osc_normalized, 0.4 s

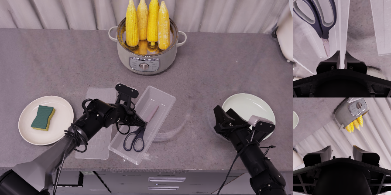R 337 -245 196, 94 27 -19, -12 81 57, 52. L 381 40 79, 39 -29 -87, 47 88 -8, 8. Camera 16 -8 856, 49 -1 -87, 0 -100 1

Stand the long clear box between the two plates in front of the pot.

[0.000, 0.000, 0.000, 0.000, 0.000, 0.000, -0.22, 0.003, -0.012, -0.176, 0.003, -0.001, -0.012, 1.00]
